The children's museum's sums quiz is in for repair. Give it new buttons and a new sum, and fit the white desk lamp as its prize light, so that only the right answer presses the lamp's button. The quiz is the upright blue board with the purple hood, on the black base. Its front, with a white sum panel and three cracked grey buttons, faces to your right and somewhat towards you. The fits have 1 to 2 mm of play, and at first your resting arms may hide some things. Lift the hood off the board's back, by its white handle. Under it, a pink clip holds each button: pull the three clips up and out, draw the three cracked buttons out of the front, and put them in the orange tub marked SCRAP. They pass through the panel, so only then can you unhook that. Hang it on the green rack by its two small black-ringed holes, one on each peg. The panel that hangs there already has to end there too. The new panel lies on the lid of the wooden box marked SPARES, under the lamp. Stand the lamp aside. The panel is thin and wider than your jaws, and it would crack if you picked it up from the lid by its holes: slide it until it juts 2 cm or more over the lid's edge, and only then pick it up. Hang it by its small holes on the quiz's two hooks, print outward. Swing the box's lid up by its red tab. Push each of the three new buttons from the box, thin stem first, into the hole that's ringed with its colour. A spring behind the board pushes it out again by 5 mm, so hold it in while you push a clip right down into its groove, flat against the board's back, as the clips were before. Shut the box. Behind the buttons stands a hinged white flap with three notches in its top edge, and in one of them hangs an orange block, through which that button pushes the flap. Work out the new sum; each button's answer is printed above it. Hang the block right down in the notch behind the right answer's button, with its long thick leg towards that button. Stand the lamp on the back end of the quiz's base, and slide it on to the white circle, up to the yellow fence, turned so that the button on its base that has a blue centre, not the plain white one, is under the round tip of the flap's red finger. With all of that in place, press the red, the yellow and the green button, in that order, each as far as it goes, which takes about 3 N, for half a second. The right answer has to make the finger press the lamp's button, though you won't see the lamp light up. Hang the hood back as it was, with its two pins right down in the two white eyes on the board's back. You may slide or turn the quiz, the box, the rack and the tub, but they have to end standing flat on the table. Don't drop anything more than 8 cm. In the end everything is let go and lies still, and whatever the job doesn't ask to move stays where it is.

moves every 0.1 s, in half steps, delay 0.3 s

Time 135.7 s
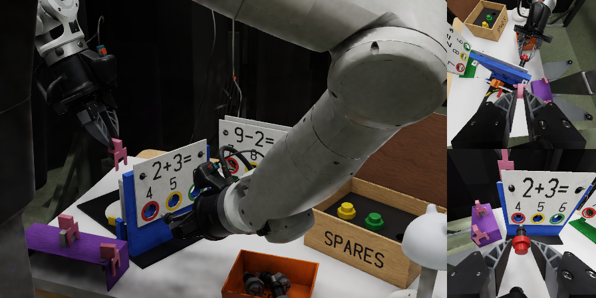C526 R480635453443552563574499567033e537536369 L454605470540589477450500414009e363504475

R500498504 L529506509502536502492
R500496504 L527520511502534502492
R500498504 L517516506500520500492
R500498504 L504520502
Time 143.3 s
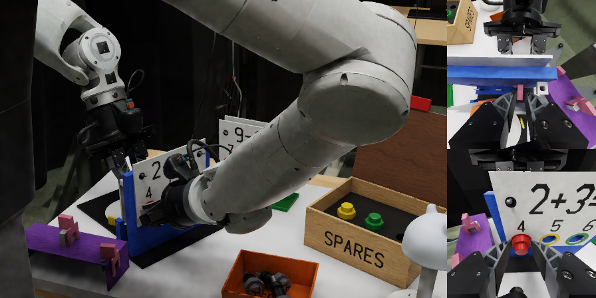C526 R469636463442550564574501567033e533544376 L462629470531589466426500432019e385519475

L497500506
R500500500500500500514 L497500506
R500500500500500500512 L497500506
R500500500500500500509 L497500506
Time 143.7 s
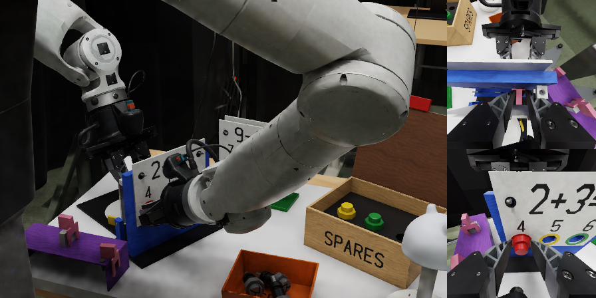C526 R469636463442550564574501567033e533544376 L462629470531589466426500433019e385519475

R502502498 L497500506
R502502498 L497500506
R502502498 L497500506
L498478504
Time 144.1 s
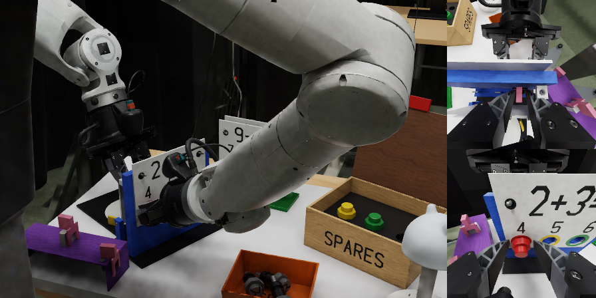C526 R469635464442549564574501567043e533544377 L462629470531589466426500433019e385519475

L498454502
R522498478 L502432502
R541492455 L504424504
R539496456 L506440503
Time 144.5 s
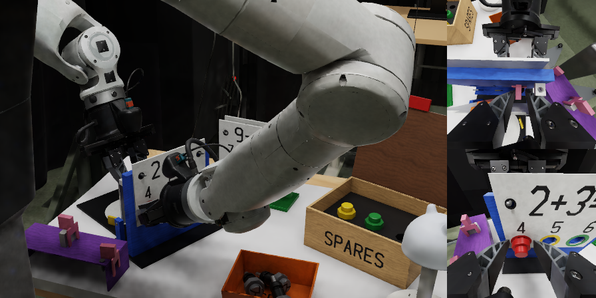C526 R469635464441549564574501567043e533543376 L461625470531589467427500432019e383517476

R546496463503492490500 L487460491504492504500
R555492466508484481500 L465470476507484511500
R544492481505492487500 L478480480505490506500e466490500
R534494498504490485500 L473502477507488507500e468506497
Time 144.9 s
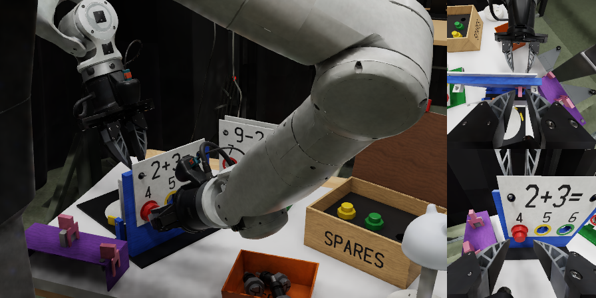C526 R476634456441550563572498569043e536539372 L460614471530590469429500430019e378510477

R529494505508480479500 L456520466509478513500
R527494509508486483500 L464518462503486510500
R531494509508486483500 L462518466505486510500
R533494507508480479500 L450524467510478515500
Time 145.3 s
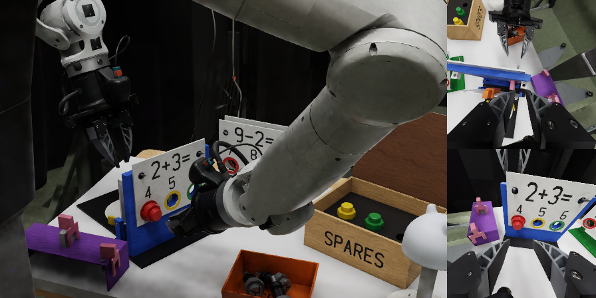C526 R484633454441555559564486576043e538535370 L453614467526594479439500421019e372509476

R529494509506486483500 L462520464503484512500
R529494509508486483500 L464520464505484510500
R533496507510482479500 L452524465509478513500
R529494507506488483500 L462518462503486510500
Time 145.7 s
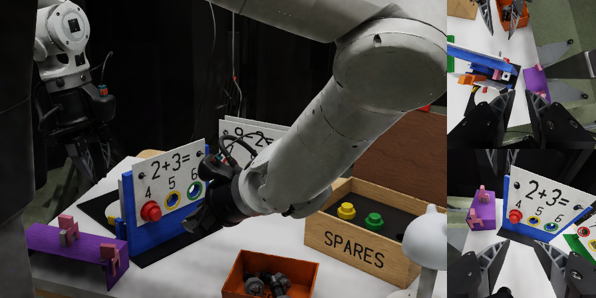C526 R489632455442559556553474581043e539532370 L445619461520597486448499414019e367512475

R529494507506484483500 L468516465505486510500
R535494506510478477500e502496496 L458520468509478513500
R544492513511478473500e502494496 L472516467501488508500e502510498
R541498506509478473500 L494504483e519478510
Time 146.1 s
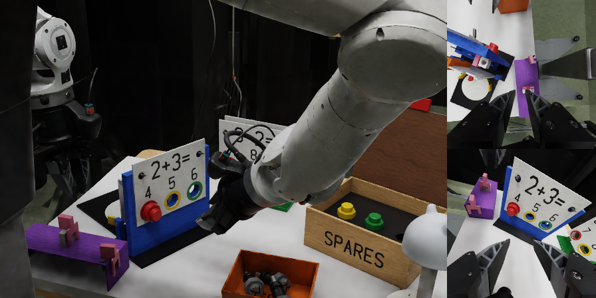C526 R495632456444564552538464585043e540531371 L436622457513599497461502408019e363517474

R543498505509476473500 L503496506
R543492511511476473500 L500498504
R543492509511476473500 Le519476510
R541492510511476473500 Le525468511
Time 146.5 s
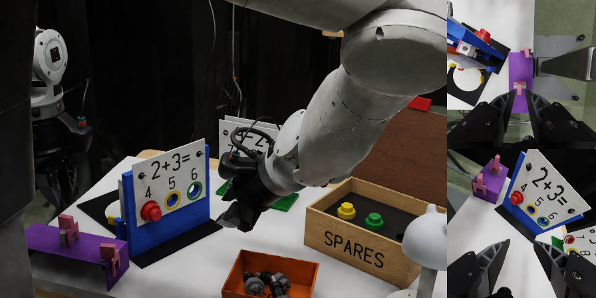C526 R504631458449571549515452586043e541529371 L433625453510599497466501406019e364518474

R543492509511478473500 L501496506
R543492511511478475500
R543492509511476473500
R543492509511476473500 Le527472509
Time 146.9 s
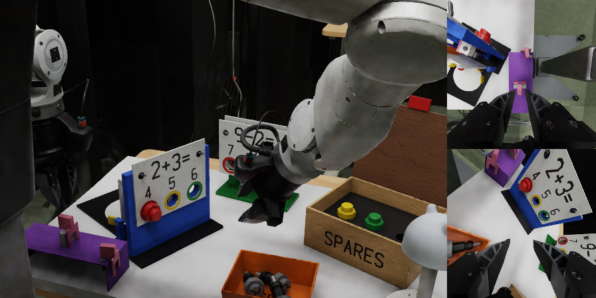C526 R512630460456577546489444582043e542527371 L432625453510599497466501406019e367515475

R541492510511476475500 Le533466511
R543492509509478473500 L499498506
R541492510509478473500
R541492512511476473500
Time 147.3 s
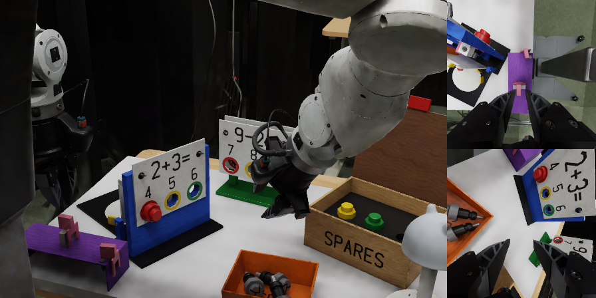C526 R521629461464581545463443573043e542525371 L433624452510599497466501406019e369512476

R541494510511476473500 Le523478506
R541494508509476475500 Le529474505
R543494507509476475500 L499498506
R545496509509476473500
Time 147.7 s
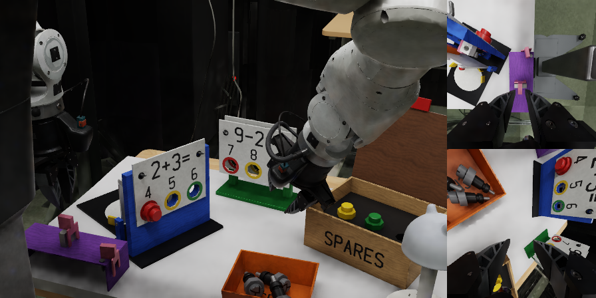C526 R529628463473584546440448561043e543524372 L433625452510599497466500406019e371510476

R543500509507476475500
R541500512507474475500 Le516486502
R539502510507472475500e498510504 Le520484502
R537502510508472477500e496510504
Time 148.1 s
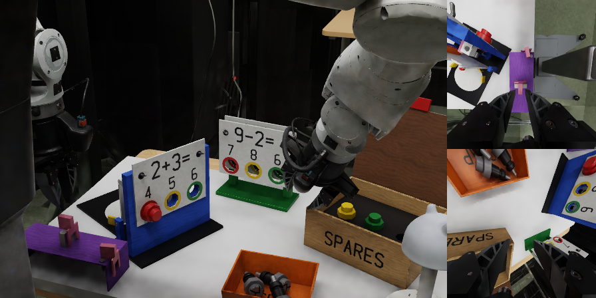C526 R539628465482586548419459542043e543523372 L433624452510599497466501406019e375506477

R536514502504474477500
R537514504504474477500
R537508512504472477500
R537508512504472477500 Le512490501
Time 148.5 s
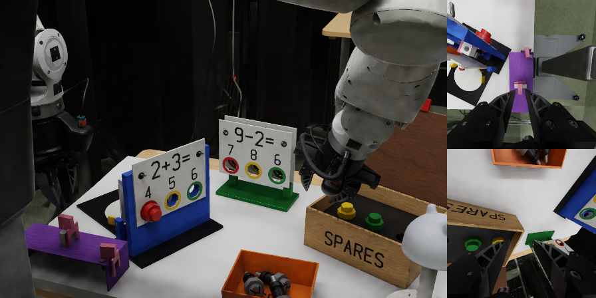C526 R547628466486586548407472525043e542524374 L433624453510599497466501406019e376505477

R521504512503482488500 Le514488500
R517504508503486490500
R521506508502482486500
R523506506501484488500
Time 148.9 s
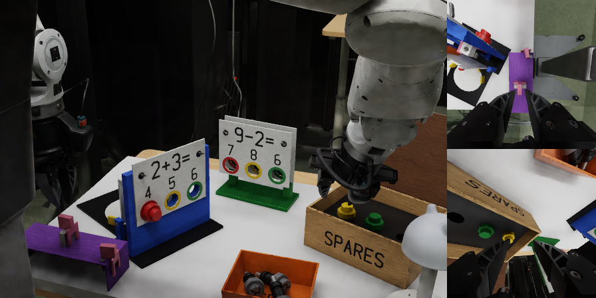C526 R554630468490587548401484507043e542525377 L433624452510599497466501406019e377504477

R513502509501490492500
R511502507501492494500
R509504505501490494500
R513504505501490492500
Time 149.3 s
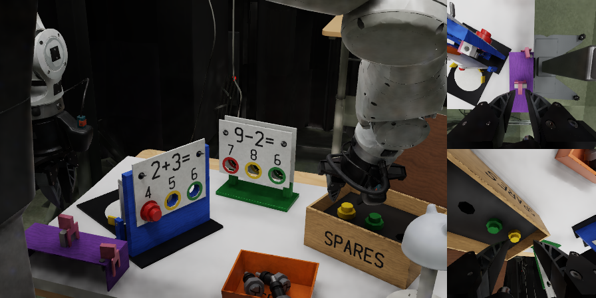C526 R558631468492587548400493496043e542526379 L433624453510599497466501406019e378503477

R509502505501492494500 Le510494501
R509502505501492494500 Le510492501
R511504505501490494500
R506502503502494496500
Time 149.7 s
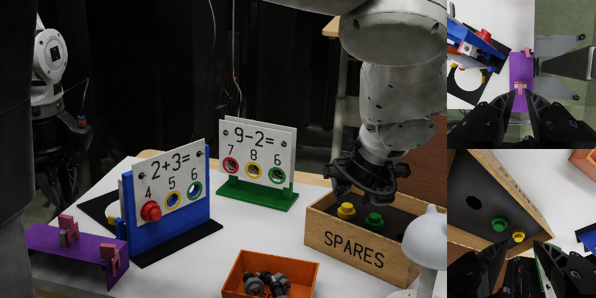C526 R560632469493587549401497490043e541526381 L433624452510599497466501406019e378503477

hold
hold
hold
hold
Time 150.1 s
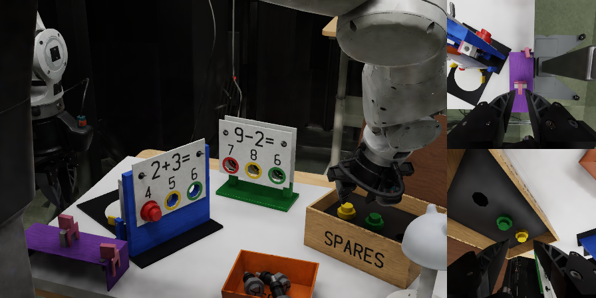C526 R561632470493587549401500486043e541527382 L433624453510599497466501406019e379502477

R497522512 L502522502
R494544523 L502542504
R485556526 L498548498
R483554526 L495544494
R486538518 L495530494
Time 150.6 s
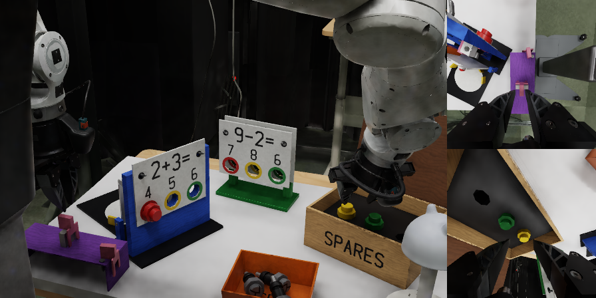C526 R562635472494587550401502486043e539529385 L433628454510599498466502406019e380504477

R487524509 L498518496
R492512503498500502460 L500506498500500500481
R496506498498500502460 L500502498500500500481
R500504498498500500469 L498502496500500500492
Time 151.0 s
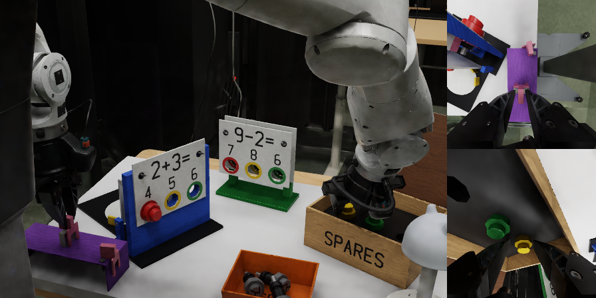C526 R561642476494587550401501486043e535535392 L433634453510599498466501406019e382509477

R500504498498500500469 L498502496500500500492
R498504498498500500469 L498502496500500500492
R498480498 L498482496
R498456498 L498462496
